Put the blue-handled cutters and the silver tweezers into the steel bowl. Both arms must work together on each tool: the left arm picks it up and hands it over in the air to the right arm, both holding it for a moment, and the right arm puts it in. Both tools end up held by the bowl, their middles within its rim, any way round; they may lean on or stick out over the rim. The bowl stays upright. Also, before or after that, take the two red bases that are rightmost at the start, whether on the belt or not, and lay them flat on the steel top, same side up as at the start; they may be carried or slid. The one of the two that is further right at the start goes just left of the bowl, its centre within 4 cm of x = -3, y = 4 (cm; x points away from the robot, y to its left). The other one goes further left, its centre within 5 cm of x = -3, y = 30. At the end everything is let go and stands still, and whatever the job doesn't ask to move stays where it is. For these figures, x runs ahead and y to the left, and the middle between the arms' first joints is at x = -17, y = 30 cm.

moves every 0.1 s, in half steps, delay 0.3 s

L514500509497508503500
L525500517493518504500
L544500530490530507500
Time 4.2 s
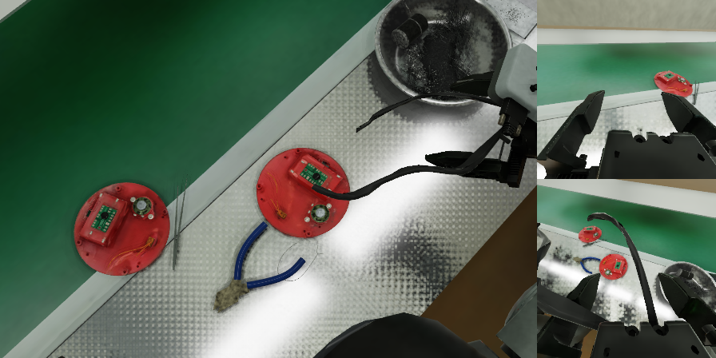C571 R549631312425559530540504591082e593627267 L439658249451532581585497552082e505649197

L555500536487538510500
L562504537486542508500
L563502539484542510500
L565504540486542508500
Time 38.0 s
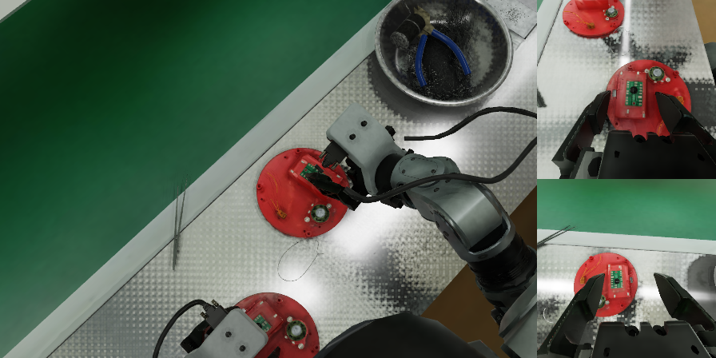C571 R524668317445569547565500576069e573643264 L502680263551569551571499430064e490645195

R492508491499498499500 L492476497
R492508491 L493476499
R492508491 L494478500
R493508493 L493480499
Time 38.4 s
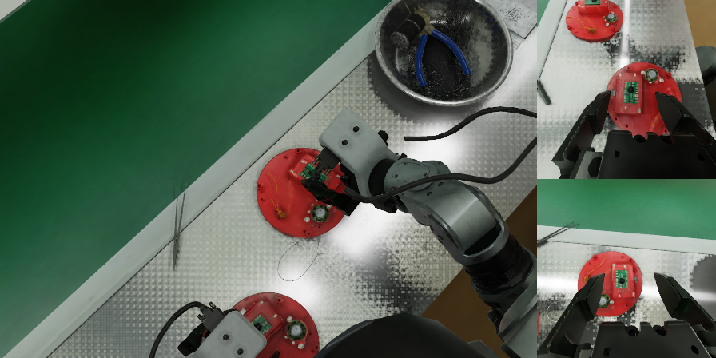C571 R522669316445570546564500577069e572643264 L502677262551570550571498430064e489645194

R493508493 L493482499
R493508493499498499500 L496484499
R493508493 L497486500
R496508493 L497488500
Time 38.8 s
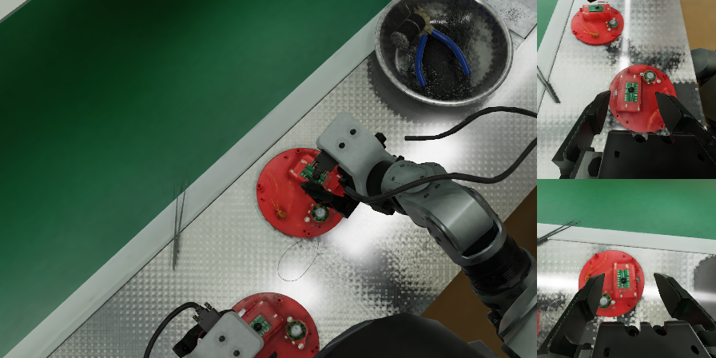C571 R522670315446571545564500577069e572643264 L501673262551570551571499430064e488644194

R497508494 L494488500
R497508494 L494488500
R497508494 L496488499
R497506497 L497488500
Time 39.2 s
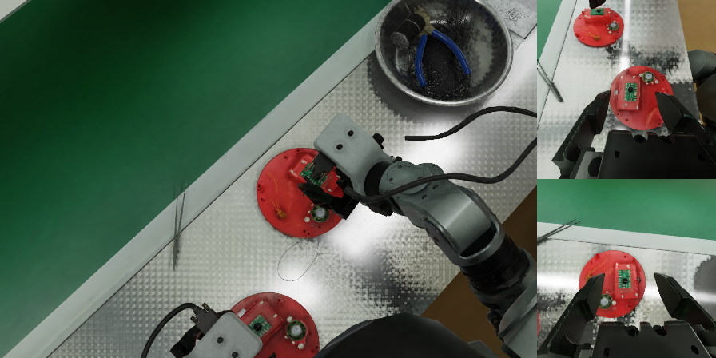C571 R521670315445571545563499578069e572643264 L501671261551570551571499430064e487644194

R497506494 L497488500
R497506494 L497488500
R497504497 L497488500
L497486500e484492498
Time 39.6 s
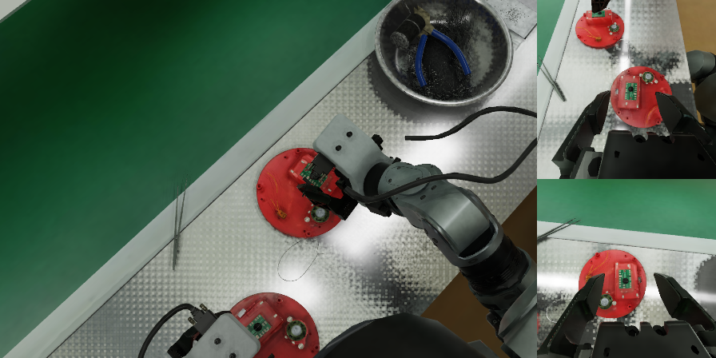C571 R521671315446571545563499578069e572643264 L500670261550570551572499430064e487644194

Re507496504 L497488500e484492498
R499502499e507496504 L499488499
R496504496 L503490500
R497502497 L500492500
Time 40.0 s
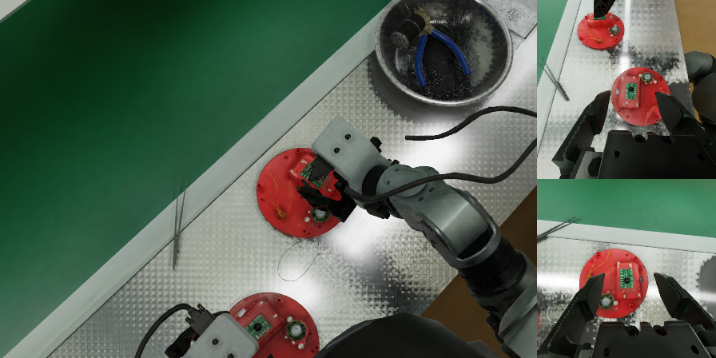C571 R521671314446571545563499577069e572643263 L499668261550570551571499430064e486643194

L499494501
L497496503
L497496503
hold
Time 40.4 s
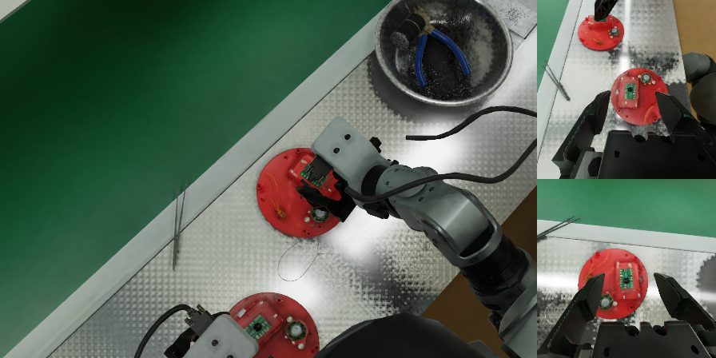C571 R521672314446571545563499577069e572643264 L500667260551570551571499430064e484643194

hold
hold
hold
hold
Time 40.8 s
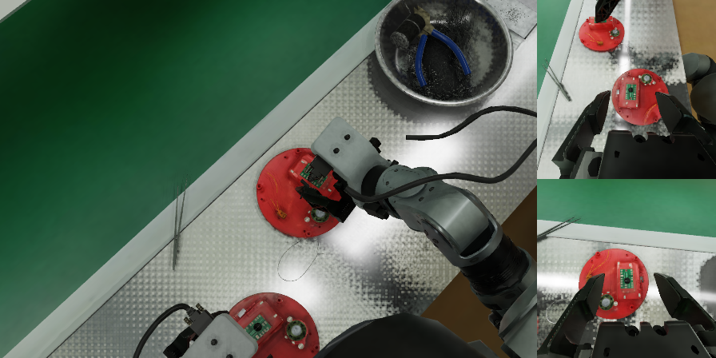C571 R521672314446571544563500578069e572643264 L499667261551570551571499430064e484643194

R501512499
R501522499
R500518500
R500518500
R501520501
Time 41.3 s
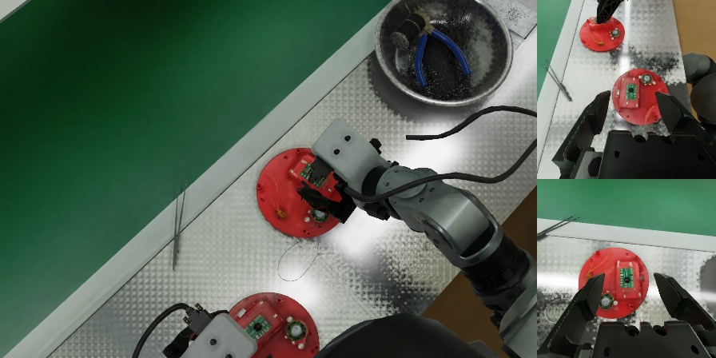C571 R521673314446572544563500578069e573643263 L499666261551569551571499430064e484643194

R501520501
R500518503
R501518501
R501518501
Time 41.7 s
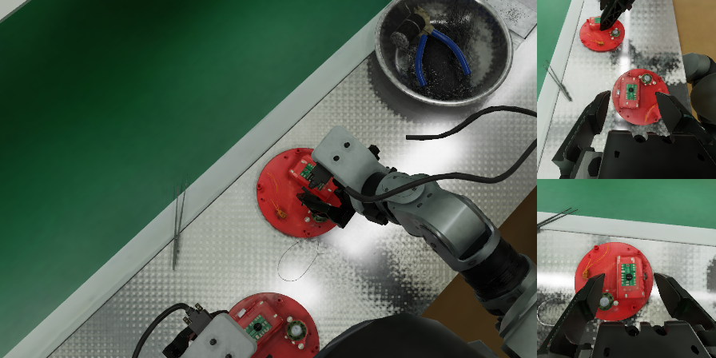C571 R521676313445572544563500578069e574643262 L499667261551570551571499430064e484643194

R500512503
R500510503
R503514500
R503514497
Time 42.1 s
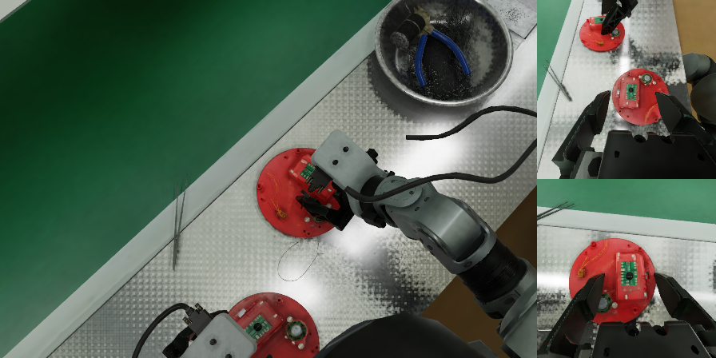C571 R521679313445571544563500578069e574643261 L499667261551570551571499430064e484643194

R504512496
R506512494496500496460
R507512496496500496460
R509512494496500496460
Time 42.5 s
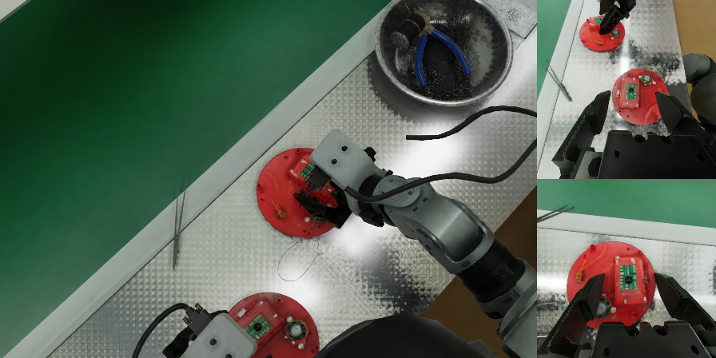C571 R520679314444569545563500578069e574643261 L499667261551570551571499430064e484643194

R510512496497502494462
R510512496497502494462
R510512496497502494462
R507506496
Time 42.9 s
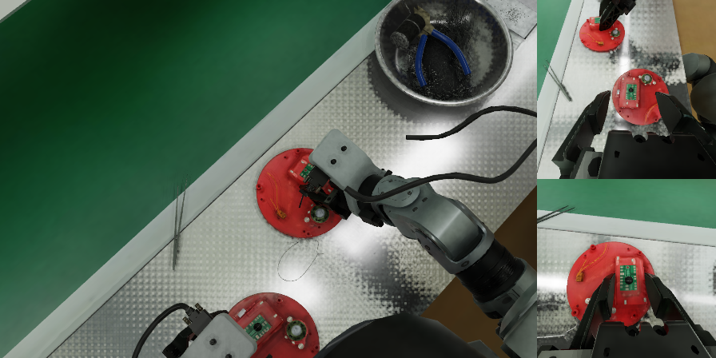C571 R520679314444569545562500578039e574643261 L499667261551570551571499430064e484643194

R507502496
R507494496
R507486496
R504478499
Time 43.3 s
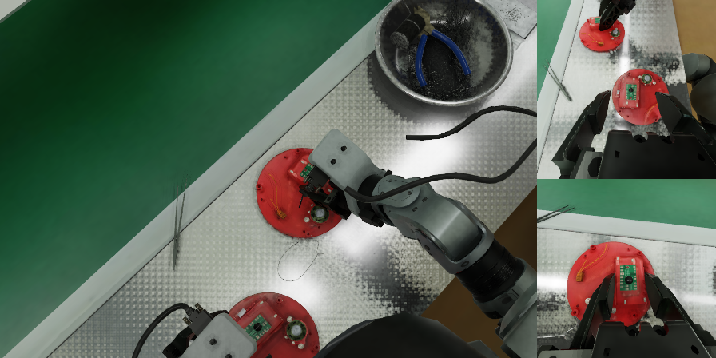C571 R520679314444570545562499578039e574643261 L499667261551570551571499430064e484643194

R501472501
R496474504
R491478506504498507490
R491484506504498507490
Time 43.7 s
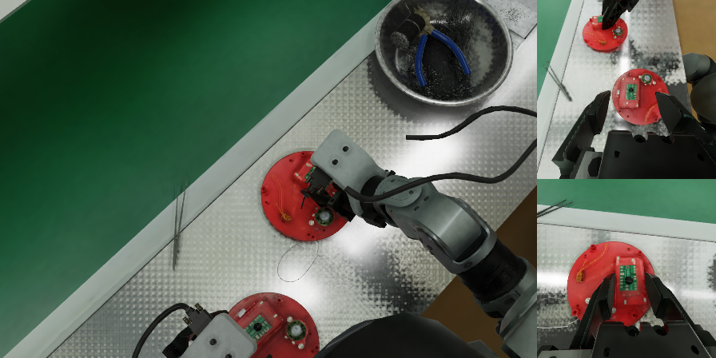C571 R522678313448573544563499578039e573643262 L499667261551570551571499430064e484643194

R490484507504498507490
R490486507504498504490
R490486507504498504490
R491488506
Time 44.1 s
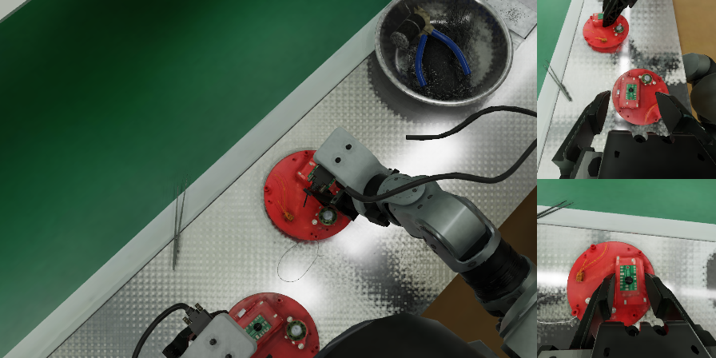C571 R523677313448573544563499577039e574643262 L499667261551570551571499430064e484643194

R494492503
R497494503
hold
hold
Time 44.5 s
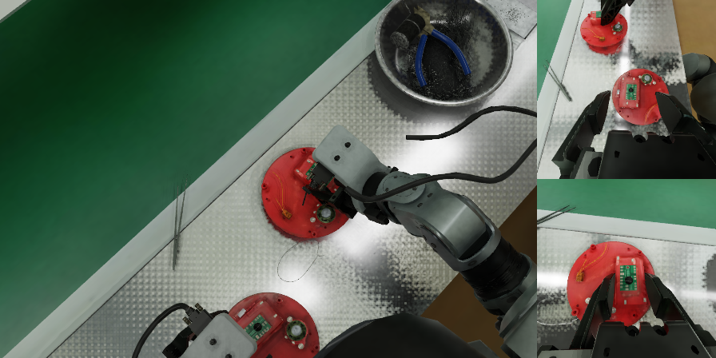C571 R522676313447572544563499578039e574643262 L499667261551570551571499430064e484643194

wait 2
R504498499500496500490 L497500503
R511496497500490500490 L493502507500498500500
R521496496500482500490 L490502513501494499500
R528498495499478501490 L487502515501492499500
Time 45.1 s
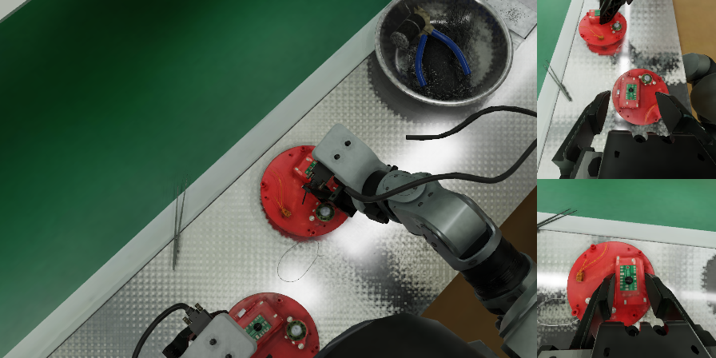C571 R521675314446572544562499578039e574642263 L499667261551570551571499430064e484643194

R528500495499476501490 L487502518503492500500
R530504496499476501490 L484504518503492500500
R530504496499476501490 L484504518501490499500
R531504497499478501490 L483504520501490499500
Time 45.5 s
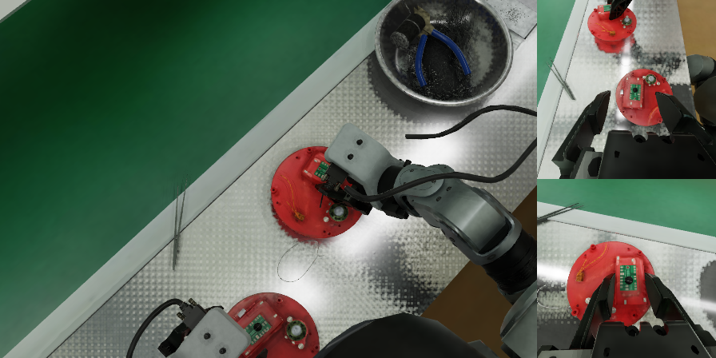C571 R525674313441571538553499585039e580639264 L498667263550569552573499432064e484643196

R533504499500478500490 L484502521501490499500
R534504500500476500490 L486504520500490500500
R535504499500476500490 L486504520500490500500
R535504499500478500490 L484504518500490500500
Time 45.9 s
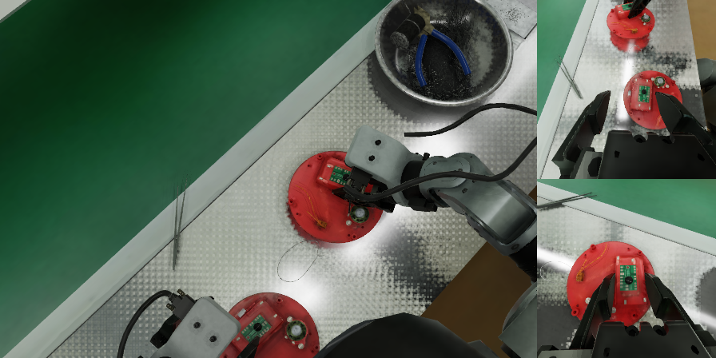C571 R529674312435571528539500592039e586635265 L495668266547569556577499436064e484644198

R538504499500478500490 L484504518500490500500
R538504502500478500490 L483504520500488500500
R541506502499478499490 L481502521500488500500
R541506502500478497490 L480502520499488501500
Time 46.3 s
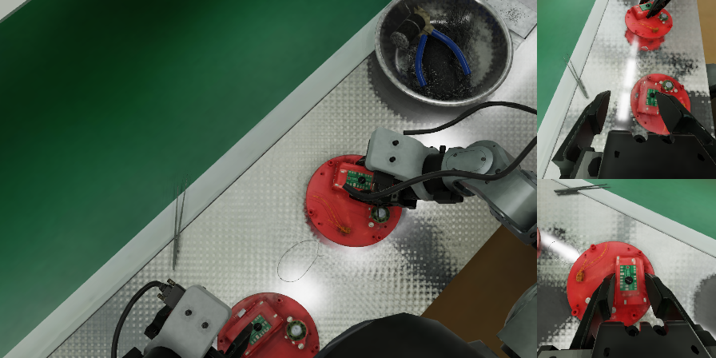C571 R533675311432571518525500597039e590631266 L493668269545568558580499440064e484644200

R542506500500478497490 L480502520500488503500
R542506500501478499490 L480504520500488503500
R544506502500478497490 L481504521500488503500
R544506502500478497490 L480502520499486501500
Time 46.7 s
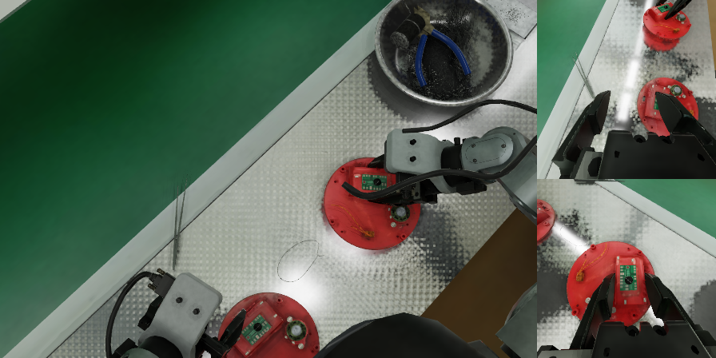C571 R538675310429570506509500600039e592628268 L490668272542568560583498445064e484645203

R542508503501478499490 L480500520499486501482
R542508503501480499490 L480500520499486501482
R538510504501484496490 L481502521499486504490
R531512503501490496490 L481502521499486504500
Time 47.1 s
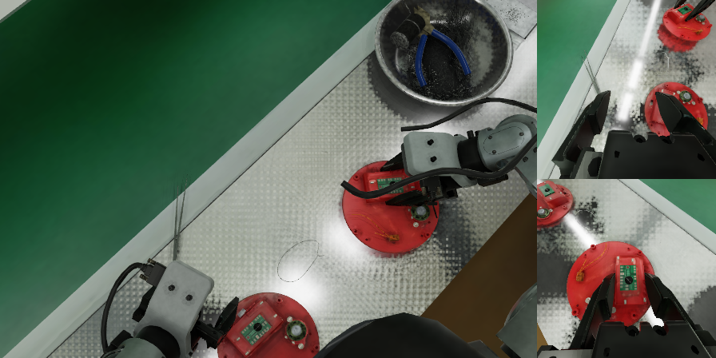C571 R544675309429570493491501600039e592626271 L488669276537569563587497451060e484645206

R523518503 L481502521497486503500
R517522503 L483502520497486503500
R514520503 L483500520497486503500
R513516501 L483500520497486503500
